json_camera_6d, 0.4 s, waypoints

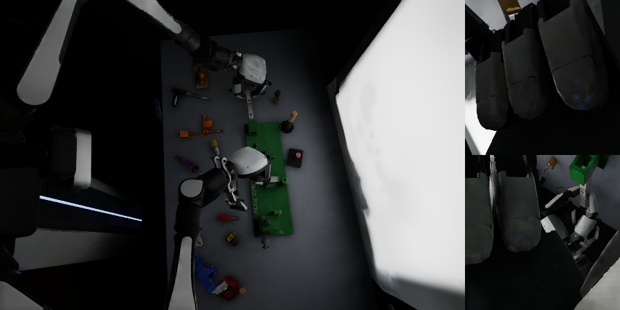R 60 74 798, 10 22 97, -74 66 -8, 95, tips 28 134 69, 31 10 79, 22 72 5, 35 72 -11, 50 70 -24. L 55 -207 943, 4 89 46, 100 -6 3, 13, tips 38 -90 69, 37 -51 71, 19 -71 12, 34 -70 -2, 41 -78 -26. Camera 866, 0 -29 -96
{"right": {"position": [0.060, 0.074, 0.798], "rotation": [0.662, 0.713, -0.231, -0.743, 0.665, -0.078], "gripper": 0.095, "thumb": [0.028, 0.134, 0.069], "index": [0.031, 0.010, 0.079], "middle": [0.022, 0.072, 0.005], "ring": [0.035, 0.072, -0.011], "little": [0.050, 0.070, -0.024]}, "left": {"position": [0.055, -0.207, 0.943], "rotation": [-0.054, -0.458, 0.887, 0.998, -0.064, 0.028], "gripper": 0.013, "thumb": [0.038, -0.090, 0.069], "index": [0.037, -0.051, 0.071], "middle": [0.019, -0.071, 0.012], "ring": [0.034, -0.070, -0.002], "little": [0.041, -0.078, -0.026]}}

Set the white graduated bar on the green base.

{"right": {"position": [0.059, 0.075, 0.799], "rotation": [0.660, 0.713, -0.237, -0.743, 0.665, -0.071], "gripper": 0.095, "thumb": [0.028, 0.134, 0.069], "index": [0.031, 0.010, 0.079], "middle": [0.022, 0.072, 0.005], "ring": [0.035, 0.072, -0.011], "little": [0.050, 0.070, -0.024]}, "left": {"position": [0.058, -0.205, 0.936], "rotation": [-0.060, -0.459, 0.886, 0.998, -0.039, 0.047], "gripper": 0.000, "thumb": [0.038, -0.090, 0.069], "index": [0.037, -0.051, 0.071], "middle": [0.019, -0.071, 0.012], "ring": [0.034, -0.070, -0.002], "little": [0.041, -0.078, -0.026]}}
